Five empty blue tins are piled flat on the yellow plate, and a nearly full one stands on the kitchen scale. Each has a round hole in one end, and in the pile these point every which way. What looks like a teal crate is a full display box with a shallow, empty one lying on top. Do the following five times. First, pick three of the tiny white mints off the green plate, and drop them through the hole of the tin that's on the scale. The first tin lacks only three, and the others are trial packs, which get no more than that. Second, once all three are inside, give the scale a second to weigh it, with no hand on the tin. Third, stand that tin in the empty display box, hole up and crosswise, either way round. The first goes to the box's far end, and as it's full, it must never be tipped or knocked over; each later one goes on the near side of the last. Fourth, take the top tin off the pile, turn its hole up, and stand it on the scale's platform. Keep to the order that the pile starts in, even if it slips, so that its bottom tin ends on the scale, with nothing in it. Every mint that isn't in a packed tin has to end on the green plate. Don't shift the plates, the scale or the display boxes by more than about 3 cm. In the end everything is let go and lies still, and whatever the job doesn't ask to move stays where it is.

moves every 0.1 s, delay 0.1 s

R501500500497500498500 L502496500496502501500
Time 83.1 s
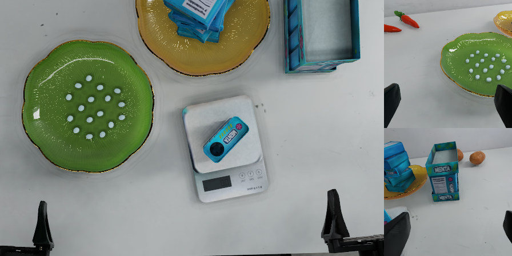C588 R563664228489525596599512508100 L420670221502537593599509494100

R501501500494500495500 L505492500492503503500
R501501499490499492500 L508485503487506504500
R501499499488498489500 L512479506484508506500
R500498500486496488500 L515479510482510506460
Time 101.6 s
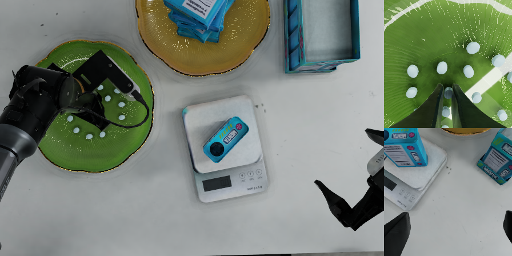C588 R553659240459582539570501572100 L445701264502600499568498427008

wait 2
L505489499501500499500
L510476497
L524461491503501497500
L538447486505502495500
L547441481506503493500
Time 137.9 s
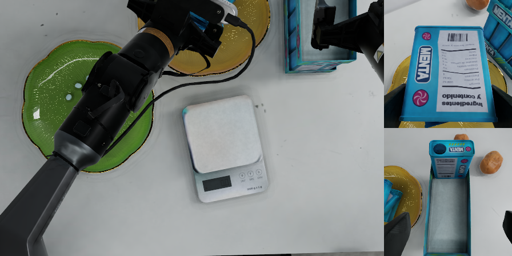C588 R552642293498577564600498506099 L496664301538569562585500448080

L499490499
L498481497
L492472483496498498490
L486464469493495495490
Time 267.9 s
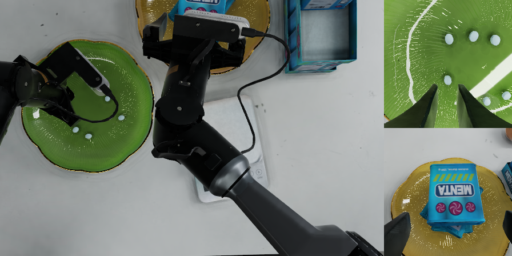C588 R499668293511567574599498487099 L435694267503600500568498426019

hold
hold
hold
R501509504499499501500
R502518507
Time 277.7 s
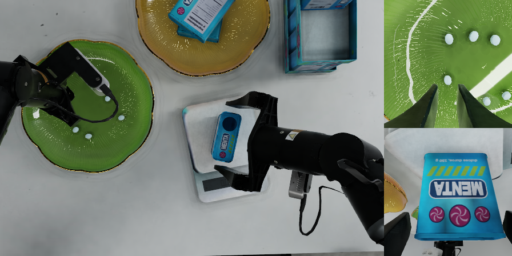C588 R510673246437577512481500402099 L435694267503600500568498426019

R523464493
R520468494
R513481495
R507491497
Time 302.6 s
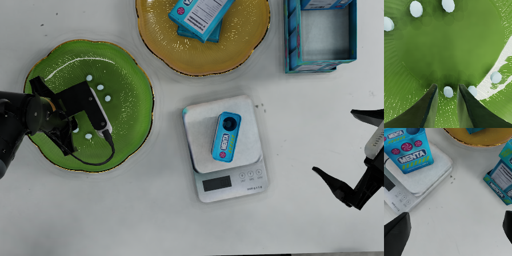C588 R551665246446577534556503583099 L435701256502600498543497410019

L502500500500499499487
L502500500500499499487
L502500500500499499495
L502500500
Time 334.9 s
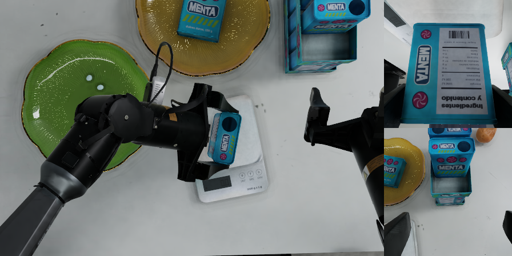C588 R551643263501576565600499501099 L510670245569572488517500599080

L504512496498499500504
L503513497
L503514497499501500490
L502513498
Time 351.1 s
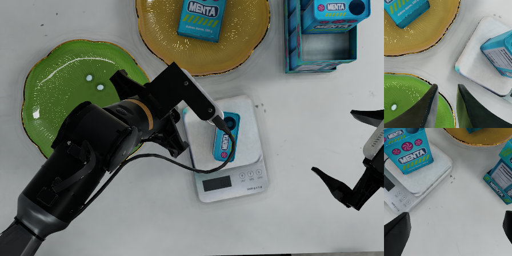C588 R551665246446577535556502583099 L482668262524595518566498425019

L463514512496497505500
L462517511495496506500
L462522509493496507500
L462527508492496508500
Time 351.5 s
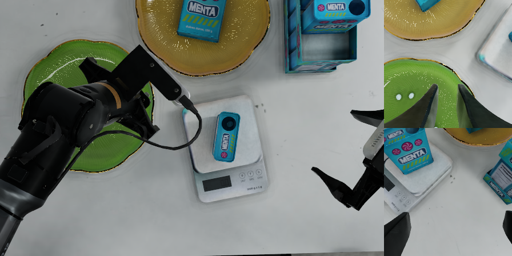C588 R551665246446577535556502583099 L470672266519597516569498428019

L462529508491496509500
L463529508491496510500
L466529508492496509500
L472526507493497508500
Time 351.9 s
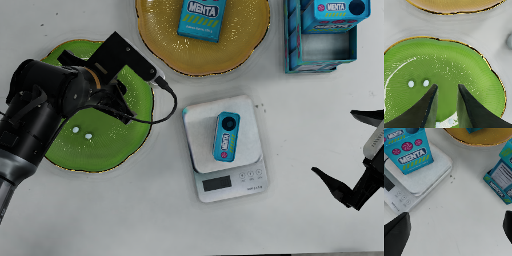C588 R551665246446577535556502583099 L458682270510599506574497432019

L477523505495497507500
L482519504496498506500
L486515503497498504500
L489513502498499503500
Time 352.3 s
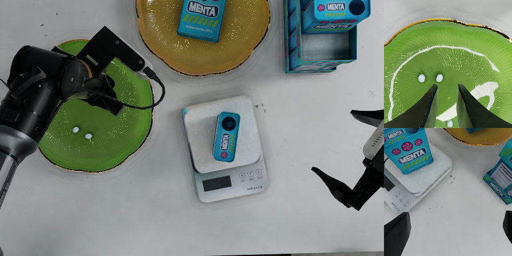C588 R551665246446577535556502583099 L453688271505600502575498434019

L492511502498499502500
L494511501
L494511501
L494510501499500502500
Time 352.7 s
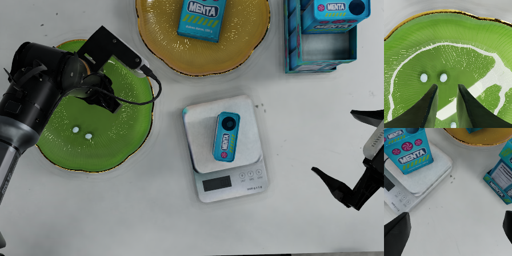C588 R551665246446577535556502583099 L451691271504600500576497435019

L495511501
L495511501
L495508501
L496506500
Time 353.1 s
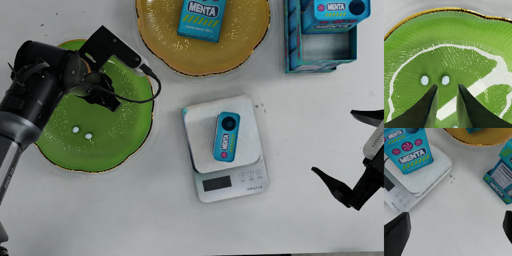C588 R551665246446577535556502583099 L451693271504600499576497435019

L496505499
L496504498
L496505498
L496505498
L497503499
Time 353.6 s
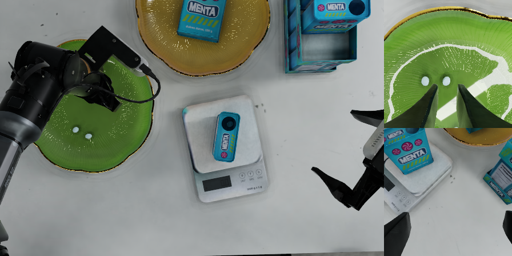C588 R551665246446577535556502583099 L450694271503600499576497435019

L498502500
hold
hold
hold
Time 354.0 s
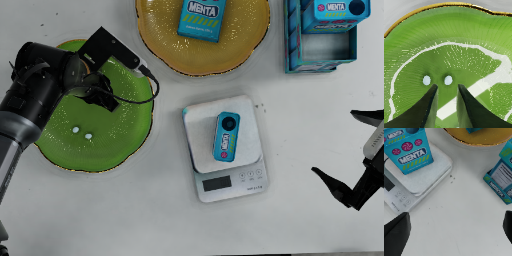C588 R551665246446577535556502583099 L450694271502600499576498435019

hold
L500508500500499501500
L500516499
L501519500
L501518500
L502513500
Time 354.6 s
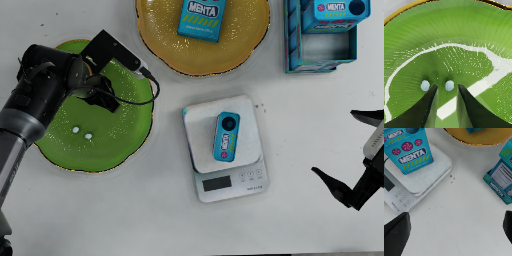C588 R551665246446577535556502583099 L449700271501600499576498435019

L502510500
L502505500
L502502500
L502502500500499500488
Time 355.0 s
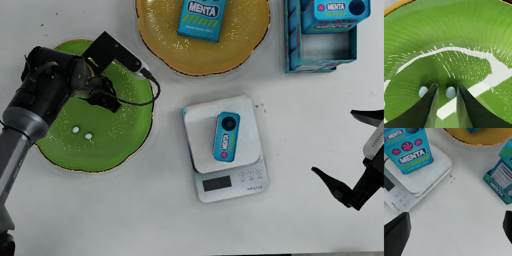C588 R551665246446577535556502583099 L449701271501600499576498435019

L502502500500499500488
L501502499500499500495
L501502498
L501502498
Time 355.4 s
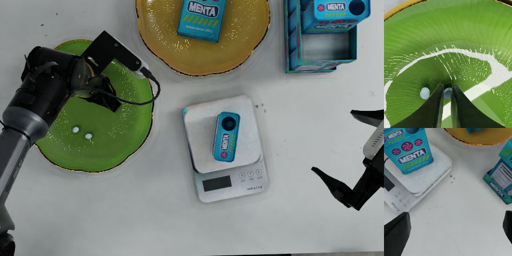C588 R551665246446577535556502583099 L449701271501600500576499435007

L501502499
L503488498
L505475497500500499500
L518458493502502497500
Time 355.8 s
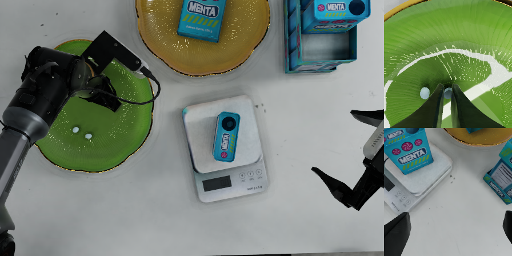C588 R551665246446577535556502583099 L450700270501600499576499435007

L530442491504503495500
L542436489506504493500
L549437485507504492500
L552443482507504492500
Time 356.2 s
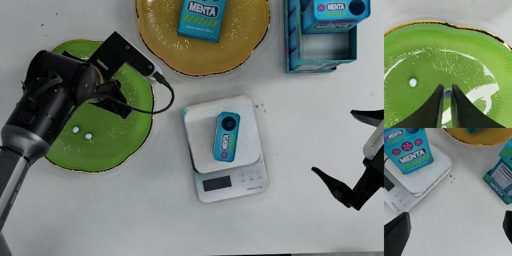C588 R551665246446577535556502583099 L461685268506600505573499432007

L554446481507504492500
L549454483506503492500
L543461484506503493500
L539465485505503493500
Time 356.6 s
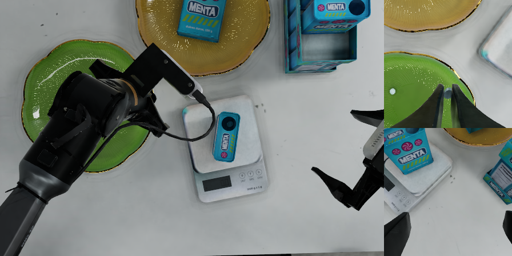C588 R551665246446577535556502583099 L477673263513599511570499429007

L527472490504502495500
L528474490504502495500
L532474489505502494500
L538473487506502493500
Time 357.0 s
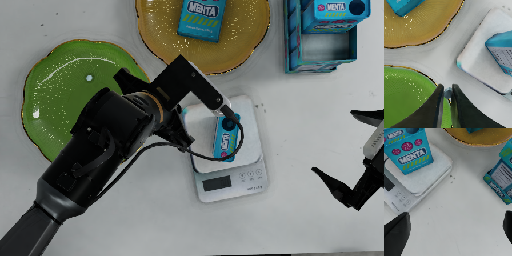C588 R551665246446577535556502583099 L489668259518597514568498427007

L529477490505502495500
L529481492505502495500
L530486494506502495500
L531489494506502495500
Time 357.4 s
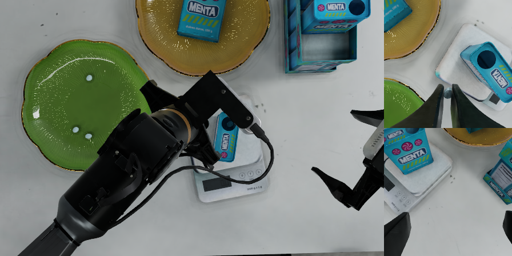C588 R551665246446577535556502583099 L498665256521596517566498425007

L528492495505501495500
L521492497504501496500
L516494500503500497500
L513496501503500497500
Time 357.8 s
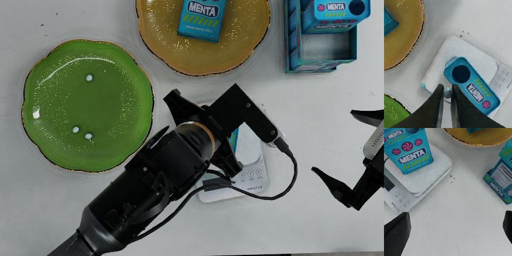C588 R551665246446577535556502583099 L505666253524595519565499424007

L511497501503500497500
L510498501503501498500
L508499500
L507500500
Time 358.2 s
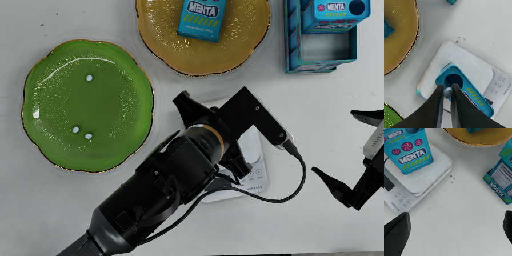C588 R551665246446577535556502583099 L508667253525595520565499424007

L507501499
L506499500
L504497501
L502495501
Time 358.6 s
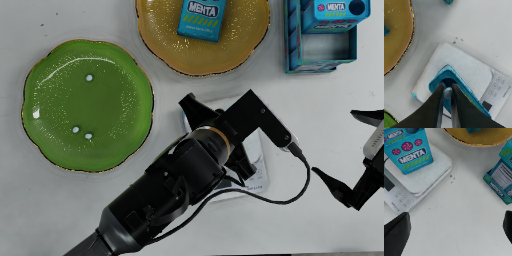C588 R551665246446577535556502583099 L509669253525595520565499424007

L502494502
L502494501
L502494501
L502494501
L501495501
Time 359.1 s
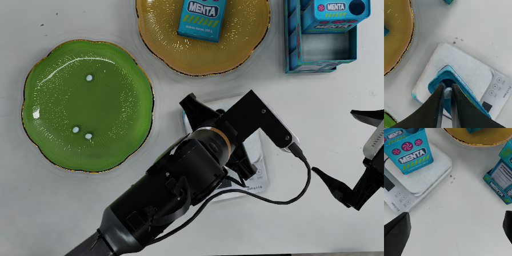C588 R551665246446577535556502583099 L510669253525595521565500424007

L501495501
L501496501
L501496501
L500498500
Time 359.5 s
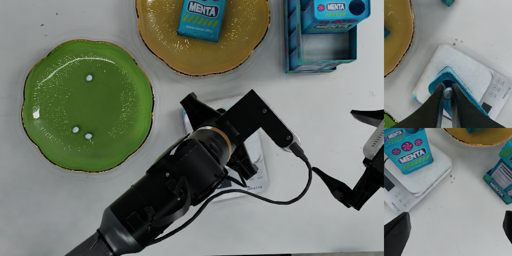C588 R551665246446577535556502583099 L510668253526594521565500424007

hold
hold
hold
L499500500500500499513
L499500500500500499513
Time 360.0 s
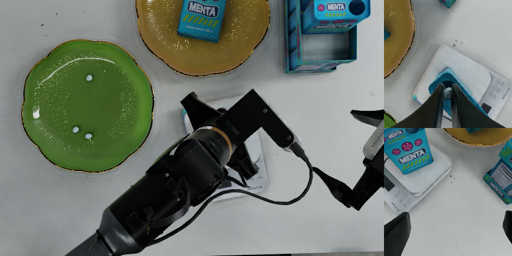C588 R551665246446577535556502583099 L510668253526594521565500424012

L499501500500500500507
L499502500
L499502500
L499502500
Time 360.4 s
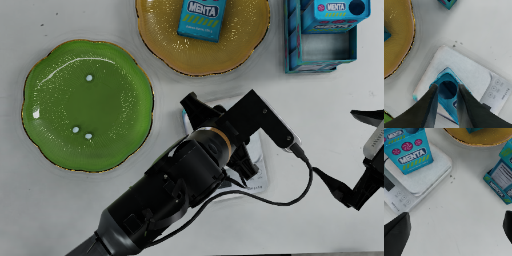C588 R551665246446577535556502583099 L510667253526594522565500424019

L487495501499499501500
L475488503
L464489503497498502500
L457494502496497504500
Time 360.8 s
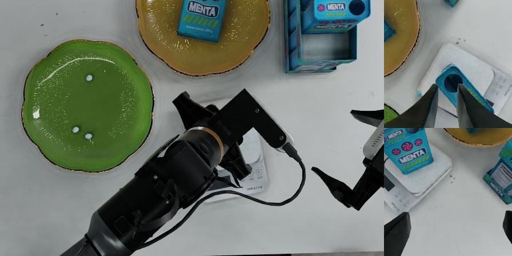C588 R551665246446577535556502583099 L504665254526594522565500424019

L454499499494497505500
L467501497495498504500
L468504497495498503500
L465506497495497503500
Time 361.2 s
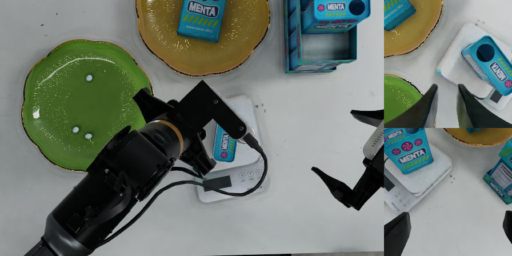C588 R551665246446577535556502583099 L492664254521596520568500427019

L459509497494496504500
L468506498495497503500
L468508497495497504500
L465510496494497504500
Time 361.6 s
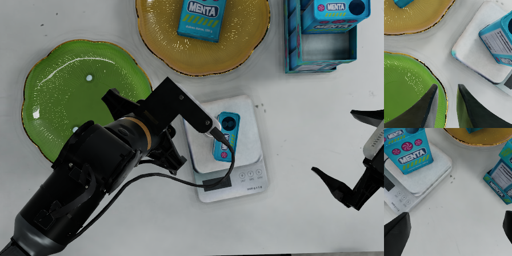C588 R551665246446577535556502583099 L480666254517597517571500429019

L459513496494497504500
L469510496495497503500
L470512496495497503500
L467513497495497503500
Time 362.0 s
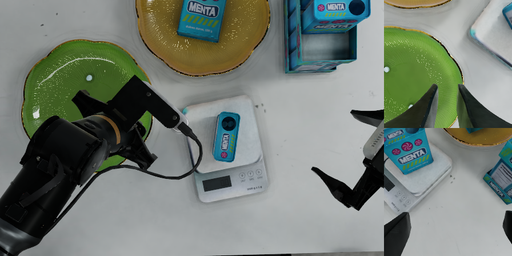C588 R551665246446577535556502583099 L467670253512599512574499432019

L462516497494497504500
L471512499496497503500
L473514499496497503500
L470517499496497503500
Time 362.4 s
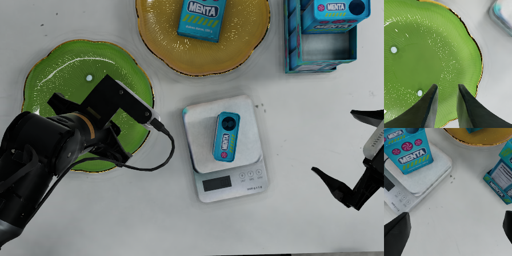C588 R551665246446577535556502582099 L456675252508599507576498435019

L464521499496497503500
L473516500497498502500
L476518500497498502500
L477520501497498503500
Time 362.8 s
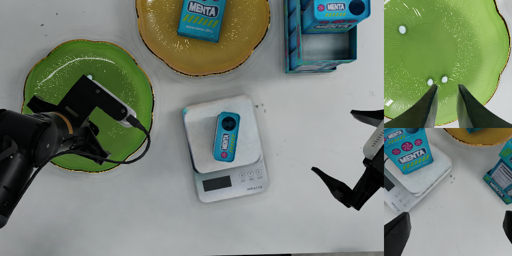C588 R551665246446577535556502582099 L447680251506600504578498438019

L477523500497498503500
L479523500496498503500
L483518499497499502500
L488517499497499502500
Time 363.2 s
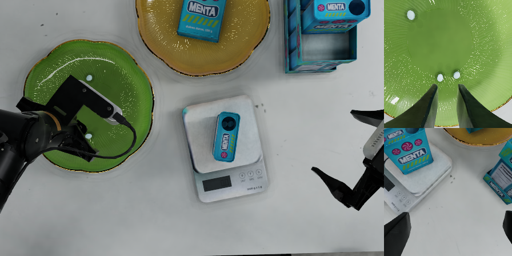C588 R551665246446577535556502582099 L441686251504600502580499440019

L492516499
L494516499
L495514499
L495513499
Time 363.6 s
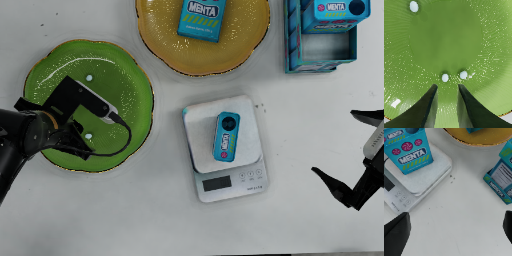C588 R551665246446577535556502582099 L439689251503600502580499440019

L495513499
L495513499
L496512498
L497509498
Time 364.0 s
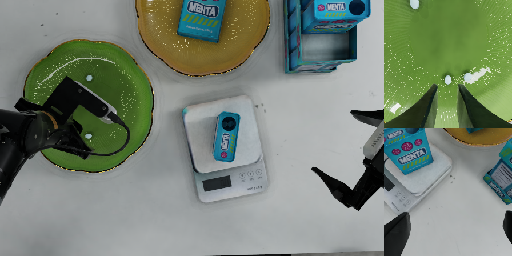C588 R551665246446577535556502582099 L438692251503600502580499440019

L498506498
L498505498
L498505498
L499504499
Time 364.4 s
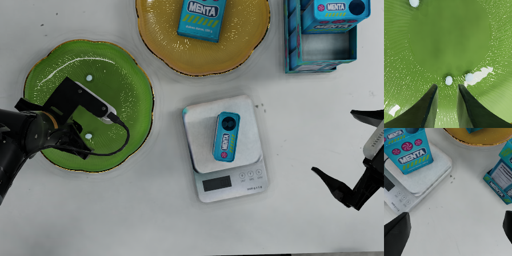C588 R551665246446577535556502582099 L438693251502600501580499440019

L500502499
hold
hold
hold
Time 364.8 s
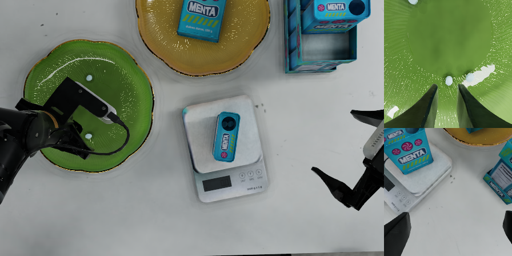C588 R551665246446577535556502582099 L438693251502600500580498440019

L500508499
L500516498499499501500
L500520499
L501519500
L501514501
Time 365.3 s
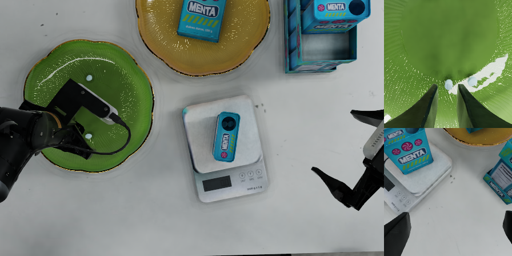C588 R551665246446577535556502582099 L437699250502600499580498440019

L501510501
L501506501
L501503501
L501501500501500500488
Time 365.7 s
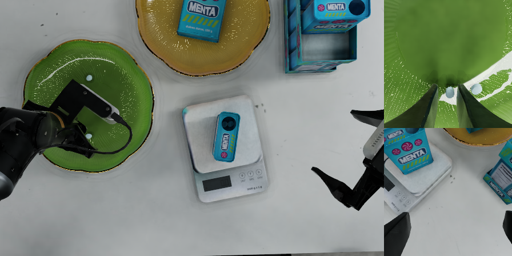C588 R551665246446577535556502582099 L437701251501600499580498441019

L501500500501500500488
L502500500501500500495
hold
hold
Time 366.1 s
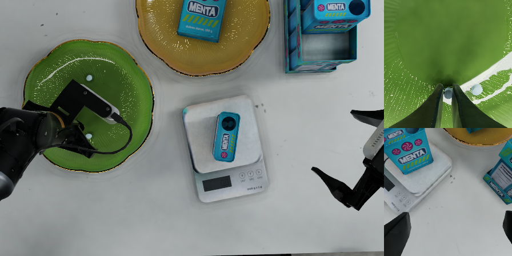C588 R551665246446577535556502582099 L437701250501600499580498441008

hold
L503487500
L505475500
L518460500502502497500
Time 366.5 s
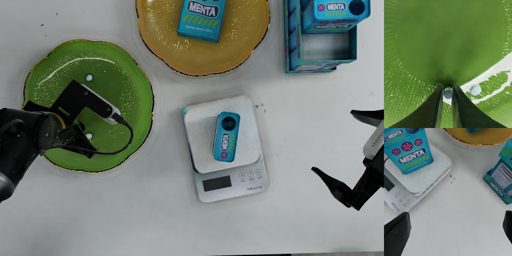C588 R551665246446577535556502582099 L438699251502600501580499441008

L529449500503503496500
L541447500504504495500
L548449499504504494500
L552453497504504494500
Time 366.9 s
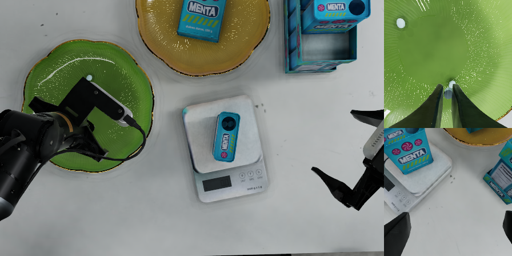C588 R551665246446577535556502582099 L450684252506600506577499436008

L554456497505504493500
L549462497505504494500
L544467498504503494500
L540471498503503495500
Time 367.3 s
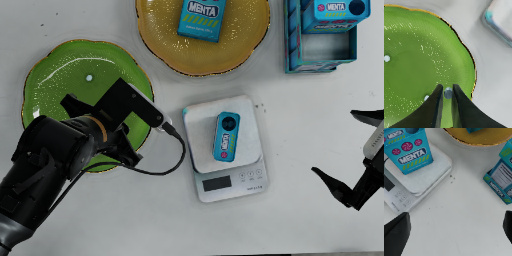C588 R551665246446577535556502582099 L469672253513598513573499431008

L540474498503503495500
L540478498503503496500
L540481498503503496500
L541484499503503496500
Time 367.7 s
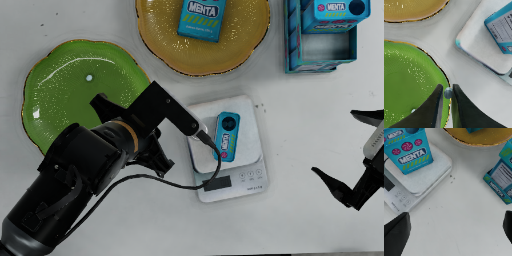C588 R551665246446577535556502582099 L483665252519597516570498428008

L541486500503503496500
L541487500503503497500
L539492500503503497500
L535497500503502498500
